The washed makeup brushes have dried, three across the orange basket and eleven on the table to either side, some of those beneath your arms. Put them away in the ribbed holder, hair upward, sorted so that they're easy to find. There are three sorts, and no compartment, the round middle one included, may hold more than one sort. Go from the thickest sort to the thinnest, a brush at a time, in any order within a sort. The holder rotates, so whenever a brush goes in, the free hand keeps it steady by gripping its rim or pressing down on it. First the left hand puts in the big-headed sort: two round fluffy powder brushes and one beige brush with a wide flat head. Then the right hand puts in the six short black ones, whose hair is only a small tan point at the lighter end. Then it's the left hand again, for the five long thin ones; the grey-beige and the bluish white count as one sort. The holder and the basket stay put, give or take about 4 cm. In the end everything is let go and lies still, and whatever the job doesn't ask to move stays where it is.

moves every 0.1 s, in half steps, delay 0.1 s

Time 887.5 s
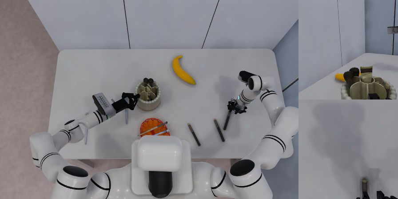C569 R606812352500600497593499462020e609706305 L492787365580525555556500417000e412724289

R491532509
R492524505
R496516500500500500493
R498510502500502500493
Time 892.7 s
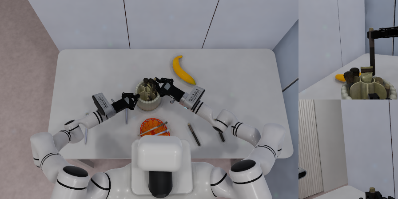C569 R507764372420507560560503580011e603725295 L492787365580524555556500417000e412724289

R490582497 L500508498
R490568495 L500508498
R490550495 L500508500
R492528497 L500508498
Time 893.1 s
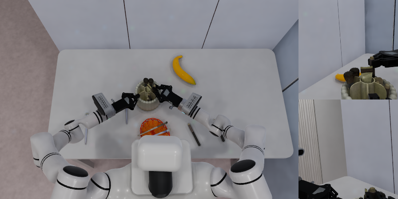C569 R507779372420507560560503580011e593732295 L492787365580524555556500417000e412724289

R490512495 L500508498
R494504496500498500514 L500508498
R500506498500498498510e497506492 L500508498
R508502493500498498508 L500508498
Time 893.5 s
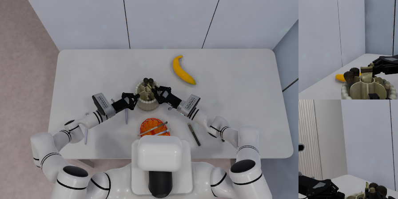C569 R506780371419506559559504581020e590733295 L492787365580524555556500417000e412725289

R515506487 L500508498
R531498478 L500508498
R544490471 L500508498
R566498466485506489500 L502504500
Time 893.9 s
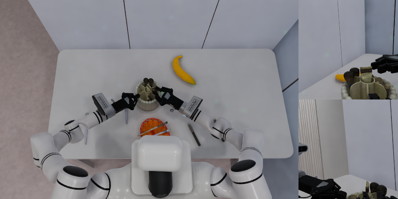C569 R510778367419506558558504581020e598731291 L492787365580524555556500417000e412724289

R580508465473512478500 L502500500
R604520465462516466500
R616532464453518461500
R622538460447518457500
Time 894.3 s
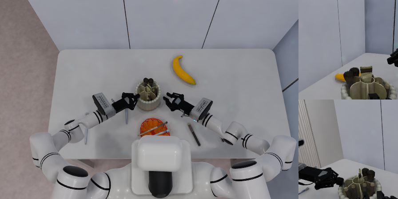C569 R526780359428536560567512573020e615718283 L492787365580525555556500417000e412724289

R625542454443516454500
R629544452443516452500
R629538456443518450500
R624532458443520450500e486366593
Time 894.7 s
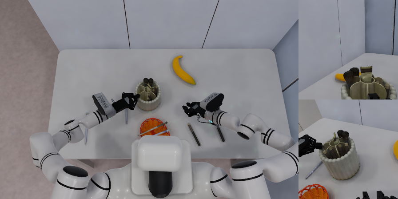C569 R550790349453578543580517557020e623698286 L492787365580525555556500417000e412724289

R618528460445518451500e463380603
R611512481451516453500
R597510478447520457500
R584514466445518461500
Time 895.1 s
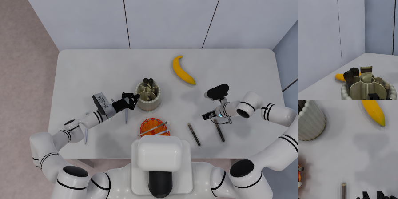C569 R571795341484598514590509542020e618683301 L492787365580525555556500417000e412724289

R566514468448514467500e442540560
R548512473454512475500e443556550
R538514471459510481500
R515508483475506490500
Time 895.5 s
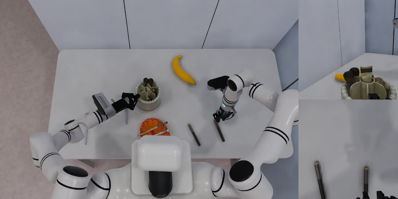C569 R587798335507597477595500530020e606688313 L492787365580525555556500417000e412724289

R496502494492502497500
R494500498
hold
hold
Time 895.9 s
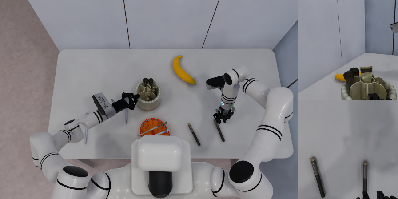C569 R587798334508596473596500529020e601692316 L492787365580525555556500417000e412724289

R501518508
R497538516
R490560525
R486572529
R487566515e454566503
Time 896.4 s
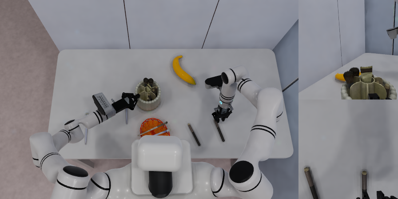C569 R587808340509596474596499529020e596699317 L492787365580525555556500417000e412724289

R486552501e466552496
R497536490
R499524492
R498516498500500502493
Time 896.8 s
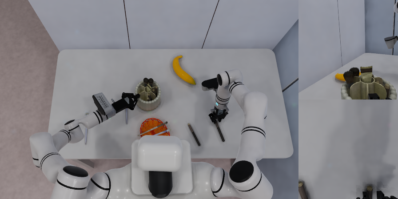C569 R585816339509596473596500529020e589707317 L492787365580525555556500417000e412724289

R500510500502500502493
R498506502502500500482
R498504504500500500486
R498498504500500500490
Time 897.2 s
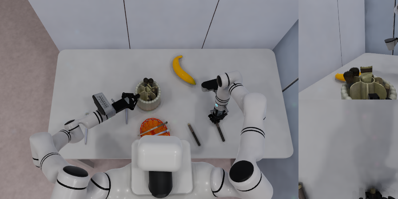C569 R585817339508596473596500529011e589708317 L492787365580525555556500417000e412724289

R498494504500500500490
R498496504500500500490
hold
hold
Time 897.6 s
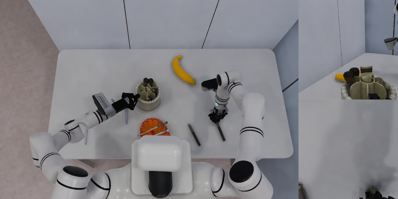C569 R586817340509596473596499529011e588708318 L492787365580525555556500417000e412724289

hold
hold
R498484502
R498468504
R479448517514496507490
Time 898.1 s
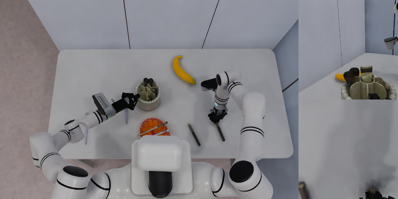C569 R585814340508596473596500529011e592705317 L492787365580525555556500417000e412724289

R460436527527494512490
R446422538537492518490
R441416548545492521490
R419410551550490527490e575452449
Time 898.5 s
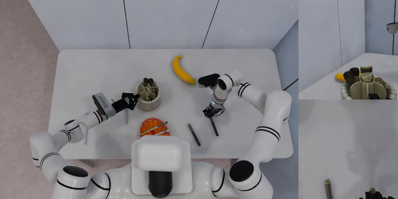C569 R572802345498600492594504534011e604695313 L492787365580525555556500417000e412724289

R417410549554488527490e563470446
R413416546554486529490
R411416544554486531490
R403414548554486535490
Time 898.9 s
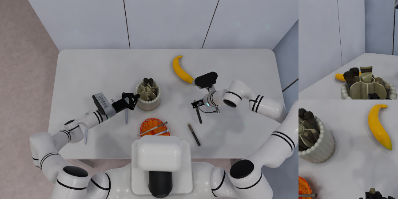C569 R550781357473590533589510545011e616691303 L492787365580525555556500417000e412724289

R401418543552484535490
R398424539550488533490
R392428533550490533490
R396438527548492531490
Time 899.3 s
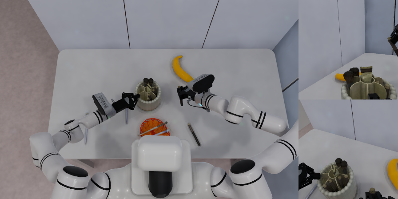C569 R529764367451563560581509557011e618704293 L492787365580525555556500417000e412724289

R401444520544496531490
R417462515538500526490
R433478512531502520490
R464492504517502513490
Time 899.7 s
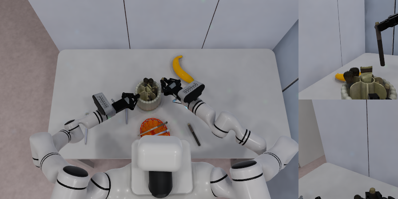C569 R513756371442535573579505561011e610726283 L492787365580525555556500417000e412724289

R486496499505502508490
hold
hold
hold
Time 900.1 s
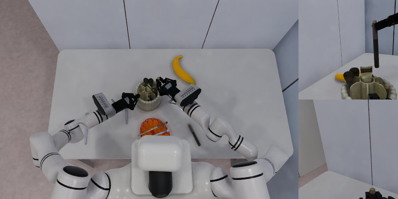C569 R511755371441531574579507560011e605732278 L492787365580525555556500417000e412724289

hold
R498510500498500500490 L502504500
R496520500496502502490 L500508500
R492548501 L500508500
R488570499 L500508498
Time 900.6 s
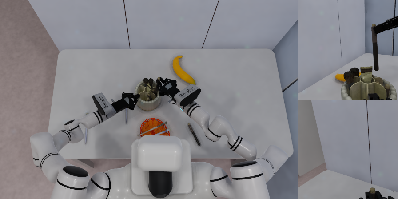C569 R511759372441531575580507560011e602734277 L492787365580524555556500417000e412724289

R488588499 L500508498
R486586497 L500508500
R488572495 L500508500
R488552497 L500508498
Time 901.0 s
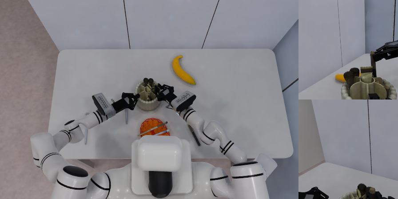C569 R510776372442533575580507559011e596739272 L492787365580524555556500417000e412725289

R490524501 L500508498
R494510498 L500508498
R496502500500500502514 L500508498
R498506498500500502510 L500508498
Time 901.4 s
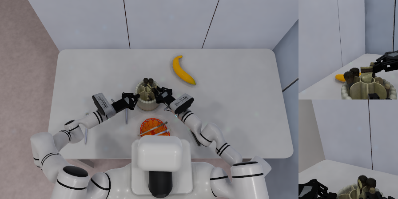C569 R509781372442532575580508559012e592742270 L492787365580524555556500417000e412725289

R503500492500500502508 L500508498
R509496485 L500508498
R520488471 L500508498
R531486460 L500508498
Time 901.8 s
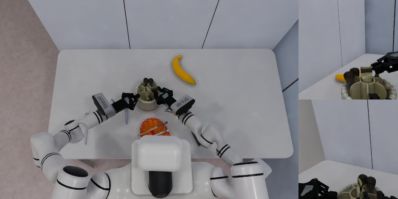C569 R510780369441531575580509559020e595740269 L492787365580524555556500417000e412724289

R547498455483500489500 L502504500
R555510452469500480500 L502500500
R567516452460500471500
R573530449452502465500
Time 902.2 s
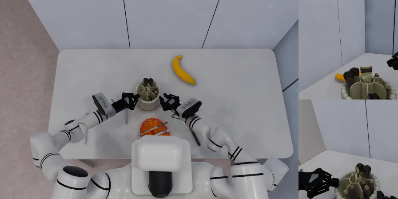C569 R520781358446551567581513557020e607730274 L492787365580525555556500417000e412724289

R575534447447502461500e551386631
R574536443445502459500e521380637
R579532447447502455500
R577530445445504455500
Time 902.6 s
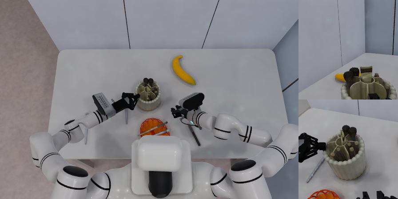C569 R534790346466586539586511549020e612711296 L492787365580525555556500417000e412724289

R571528445443506458500
R565526448443506460500
R555522452446504463500
R545518451448504465500
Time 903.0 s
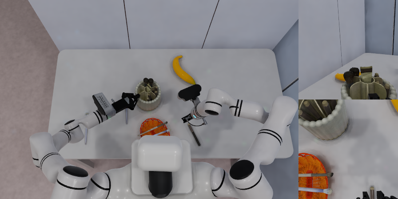C569 R548795336492599506590504543020e603699312 L492787365580525555556500417000e412724289

R529514460454504473500
R520512467459504479500
R509506479477502487500
R497502488492500497500
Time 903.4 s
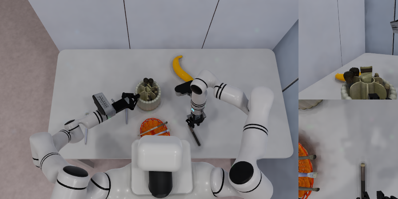C569 R556798329511596475592500540020e589700320 L492787365580525555556500417000e412724289

R496500496
hold
hold
hold
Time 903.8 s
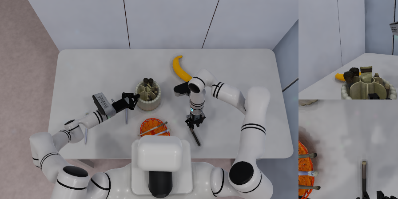C569 R555798329511596475592500540020e587701321 L492787365580525555556500417000e412724289

R496518506
R493536514
R487558523
R484572527
R487564515
